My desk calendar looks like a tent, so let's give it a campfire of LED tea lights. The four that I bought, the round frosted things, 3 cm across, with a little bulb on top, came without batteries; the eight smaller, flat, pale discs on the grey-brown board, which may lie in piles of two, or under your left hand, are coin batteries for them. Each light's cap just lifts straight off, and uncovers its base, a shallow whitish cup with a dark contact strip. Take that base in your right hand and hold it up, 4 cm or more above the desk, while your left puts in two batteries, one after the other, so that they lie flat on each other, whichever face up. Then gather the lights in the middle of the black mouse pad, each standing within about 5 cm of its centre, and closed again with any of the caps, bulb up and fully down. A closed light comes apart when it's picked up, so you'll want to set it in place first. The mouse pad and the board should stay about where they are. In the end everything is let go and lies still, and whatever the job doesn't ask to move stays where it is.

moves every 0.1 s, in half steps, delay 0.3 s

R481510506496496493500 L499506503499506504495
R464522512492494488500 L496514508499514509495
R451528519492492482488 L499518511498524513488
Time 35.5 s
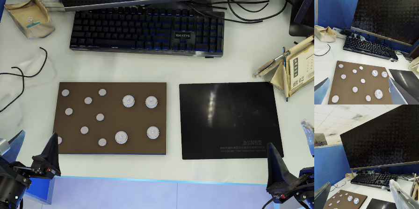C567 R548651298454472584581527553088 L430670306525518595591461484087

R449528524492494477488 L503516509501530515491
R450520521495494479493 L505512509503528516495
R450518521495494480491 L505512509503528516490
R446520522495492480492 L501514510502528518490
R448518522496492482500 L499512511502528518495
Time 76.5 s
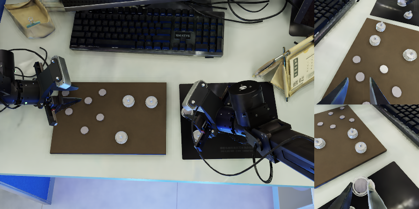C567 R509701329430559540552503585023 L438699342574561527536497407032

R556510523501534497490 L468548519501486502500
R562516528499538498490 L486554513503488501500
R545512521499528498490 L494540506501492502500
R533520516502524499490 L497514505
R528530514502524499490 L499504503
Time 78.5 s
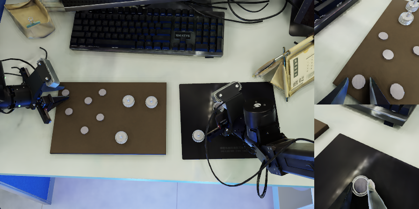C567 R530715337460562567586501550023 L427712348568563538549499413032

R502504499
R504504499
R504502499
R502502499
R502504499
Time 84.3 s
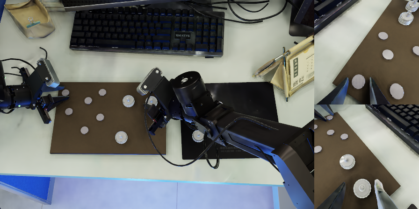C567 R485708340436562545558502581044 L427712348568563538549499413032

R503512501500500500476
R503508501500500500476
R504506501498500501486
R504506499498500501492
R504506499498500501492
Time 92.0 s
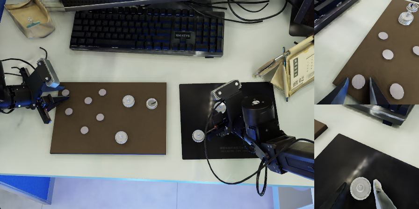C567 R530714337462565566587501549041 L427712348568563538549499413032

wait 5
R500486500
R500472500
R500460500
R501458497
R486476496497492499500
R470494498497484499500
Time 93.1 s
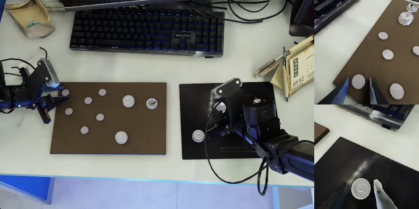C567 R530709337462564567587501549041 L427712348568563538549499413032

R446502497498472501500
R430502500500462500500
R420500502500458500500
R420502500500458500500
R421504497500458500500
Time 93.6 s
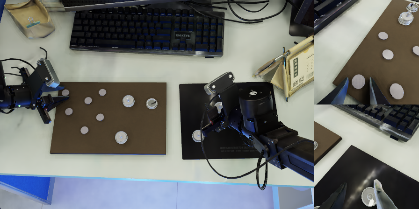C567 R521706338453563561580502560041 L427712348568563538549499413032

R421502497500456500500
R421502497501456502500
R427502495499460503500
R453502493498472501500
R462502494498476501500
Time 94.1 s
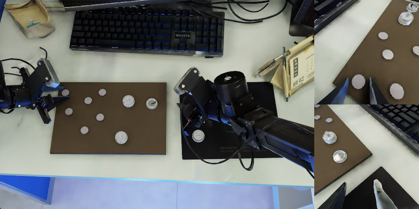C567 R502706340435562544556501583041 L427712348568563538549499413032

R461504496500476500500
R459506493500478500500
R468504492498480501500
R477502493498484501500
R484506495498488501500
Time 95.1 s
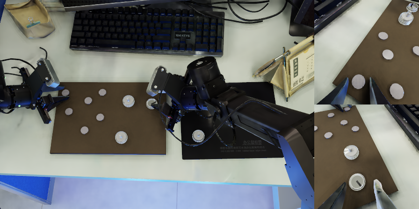C567 R488708341425562525533502594041 L427712348568563538549499413032

R494502494498492501500
R496498493
R497498492
R498500494
R498500494
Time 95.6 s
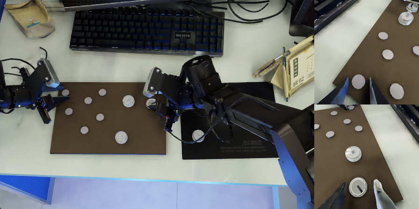C567 R486710341424562521529502596041 L427712348568563538549499413032

R499500496
hold
hold
hold
R501504497
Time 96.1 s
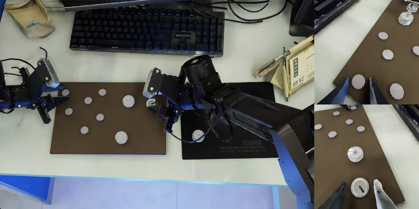C567 R486710340424562520527502596041 L427712348568563538549499413032

R503510495
R503514495
R499512498
R498510501
R500506500
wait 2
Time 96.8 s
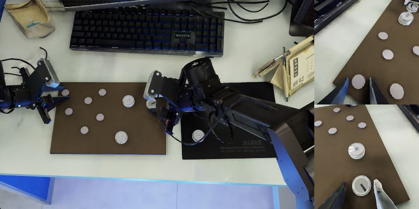C567 R486712339424562519527503596041 L427712348568563538549499413032

hold
hold
R498498501503500501473 L500500500500500500479
R499498503503500501473 L500500500500500500479
R500498500500500500485 L501500497500500500489
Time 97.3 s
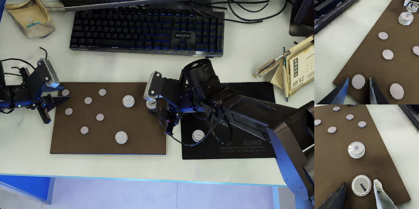C567 R486713339424562519527503596041 L427712348568563538549499413032

R500500500500500500490 L501500497500500500494
R500500500500500500490 L501500497499500498494
R500500500500500500490 L502500499499500498494
R500492500 L502492499499500498504
R500484500 L502484499
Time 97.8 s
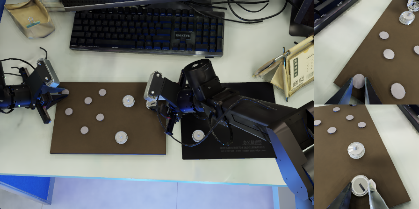C567 R486712339424561520527502596026 L427712348568563538549499413018

R499466498501494502490 L504460499502508499500
R497448499501486504490 L505436503504514499500
R482438485503474508490 L530406501511524494500
R470438468501466508490 L553392495512530492500
R468462460501470508490 L574416488513532489500
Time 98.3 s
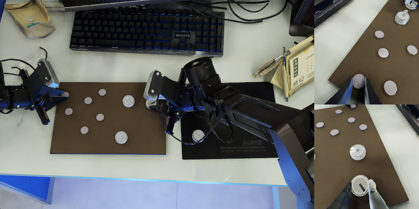C567 R486708339422561517523502597026 L427709346568566532547494412018

R470484462500478506490 L577446484511528488500
R475496470499484504490 L575464485511524490500
R485498482499490503490 L576466487513522489500
R496500493 L576468487513522487500
L576472489513520487500
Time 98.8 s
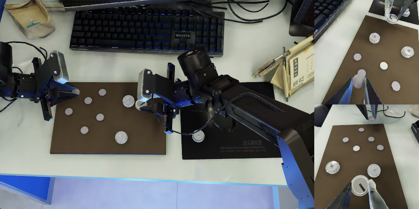C567 R479700333417556502503502600026 L441698341575564517528493404018

L576472489513520487500
L571472493513518487500
L562472496512516485500
L552472499510514486500
L537474504511510488500
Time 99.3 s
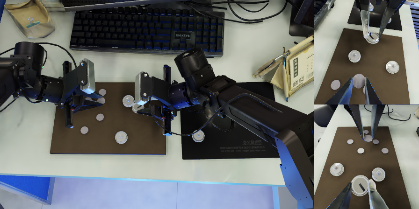C567 R478700332417555500502502600026 L456697335577563506513494401018

L532474506511508488500
L532476506511508488500
L530476507509506489500
L528476507508506487500
L526476508508506487500
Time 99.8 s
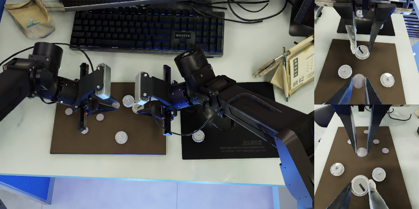C567 R478700332417555500501502600026 L465696332579562500504495400018

L526476508508506487500
L526474508509506489500
L524474509509506489500
L518476511509504489500
L513476513509502489500
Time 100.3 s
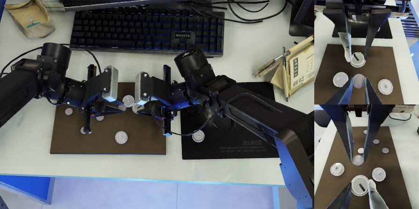C567 R478700332417555500501503600026 L468697331579561498502494400018

L511476513509502489500
L511476513509502489500
L511476513509502489500
L512476511509504489500
L510480509508502491500
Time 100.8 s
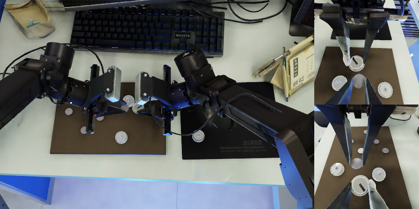C567 R478700332417555500501503600026 L469696330579561497501494400018

L504488507504502494500
L503492503
L502496499
hold
hold
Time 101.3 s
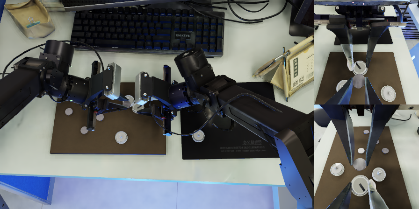C567 R478700332417555500501503600026 L471694332582557498499498400018

L510500499
L519500500
L523500501
L513502502
L509506501
L509510501
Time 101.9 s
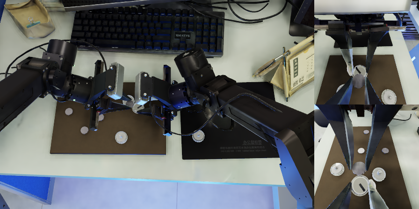C567 R478700332417555500501503600026 L474693332582557497498498400018

L513512500
L513514502
L508514504
L501512504
L497512503
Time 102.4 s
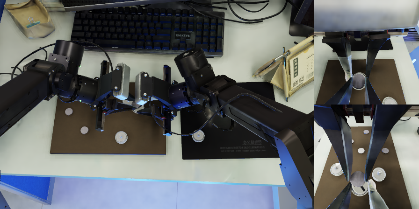C567 R478700332417555500501503600026 L477694331583556497498498400018

L497510503
L497510503
L497510503
L498506501
hold
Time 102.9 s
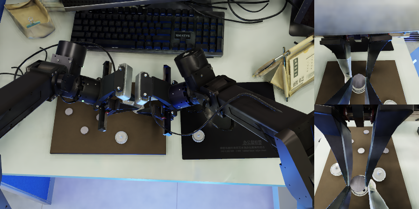C567 R478700332417555500501503600026 L477694331583556497498498400018

hold
hold
hold
L500500500500500500515
L500500500500500500515
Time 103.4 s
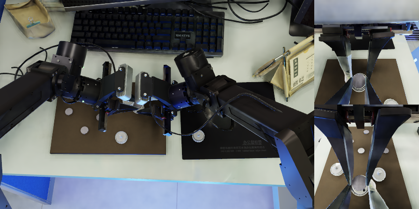C567 R478700332417555500501503600026 L477695332582557498499498400018

L500500500500500500509
hold
hold
hold
L487494500
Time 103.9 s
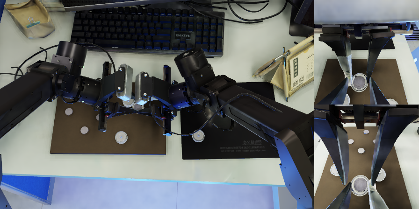C567 R478700332417555500501503600026 L477695332582557498499498400032

L473488501
L458494500501496502500
L453500497503494501500
L441512495501492502500
L432520493501490504500
L434520493501490504500
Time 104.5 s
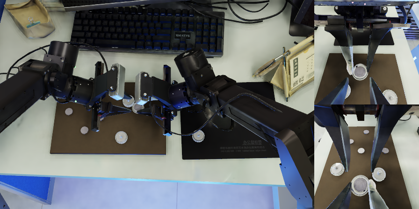C567 R478700332417555500501503600026 L470695332581559500502498400032

L446528495501490504500
L456536496501492504500
L463536498503494503500
L472532499503494503500
L481520500
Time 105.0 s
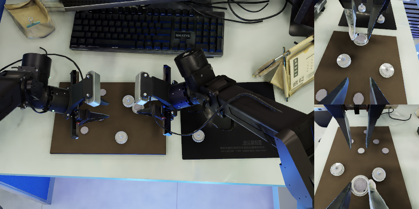C567 R478700332417555500501503600026 L456702330579561507511497401032

L491518503
L496520501501498502500
L497522499
L498518501
L498518501500498500500
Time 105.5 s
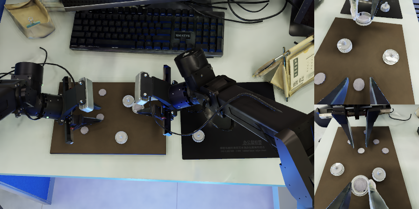C567 R478700332417555500501503600026 L452708330578562510514498401032

L497516499
L497516499498496501500
L498512501
L498506501
L498504501
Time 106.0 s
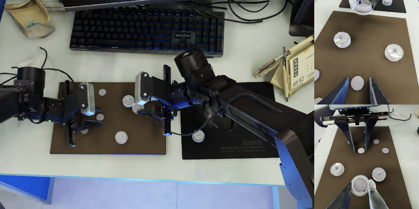C567 R478700332417555500501503600026 L452711330577562511515499401032

L497504499
L497504499
L497504499
L497504499
L497504499
L497504499
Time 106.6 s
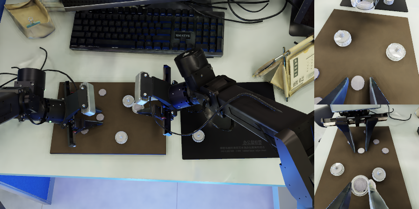C567 R478700332417555500501503600026 L452712330577562512516499401032

L497504499
hold
L497504499
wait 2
L497504499501500502480
L500502500501500502480
L501502496498500501489
L501502496496500501494
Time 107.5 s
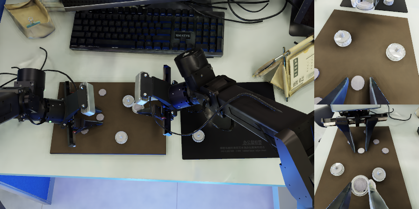C567 R478700332417555500501503600026 L452712331577562512516500401023

L501500496498500501493
L501500496498500501494
L501494497498500501504
L501484497
L502462499499504498500
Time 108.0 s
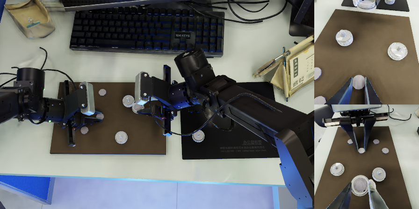C567 R478700332417555500501503600026 L452712331577562513516500401018

L503442503503508495500
L525408511509514489500
L540388512509518484500
L560410509507518483500
L566444507505514484500
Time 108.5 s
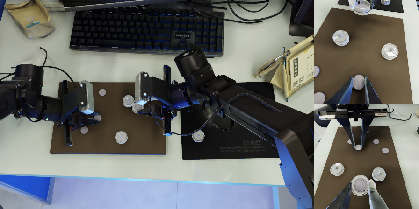C567 R478700332417555500501503600026 L451708329575566508515495401018

L562464509505510484500
L553466512507508483500
L539468514508506485500
L534470514508504485500
L534474512508504485500
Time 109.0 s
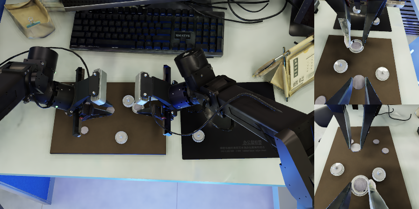C567 R478700332417555500501503600026 L463697329578563500504495400018

L532474513508504485500
L529474511506506487500
L529472511506506487500
L529474509506506485500
L529476509506504485500
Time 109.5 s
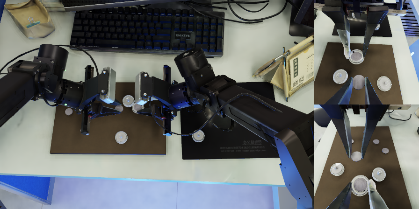C567 R478700332417555500501503600026 L467696330578562499502495400018

L525474511508504485500
L518472511508504487500
L514474510506502487500
L513474508506502487500
L513474508506502487500
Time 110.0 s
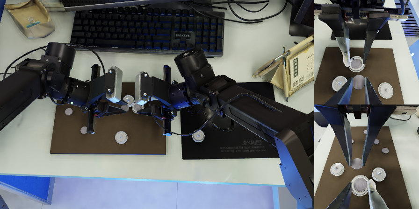C567 R478700332417555500501503600026 L470696330579562497500495400018

L513474508506504487500
L511478507505502490500
L506486504504502494500
L503492501
L502494499
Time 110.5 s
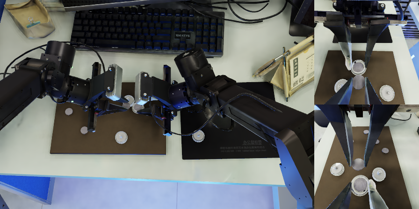C567 R478700332417555500501503600026 L471694331581559498500497400018

hold
hold
hold
hold
L511500501
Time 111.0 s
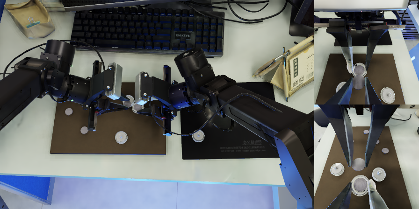C567 R478700332417555500501503600026 L472693331582558498499498400018

L520500502
L522500501
L511502502
L508508504498498501490
L508512504499498503504
L511514502
L511516501
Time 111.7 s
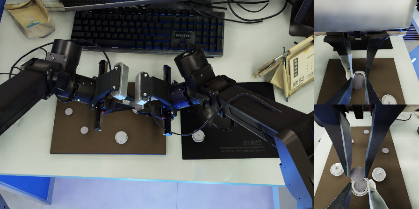C567 R478700332417555500501503600026 L476693332582557498498499400018

L506518500
L501516502
L497514503
L496512501
L496512501
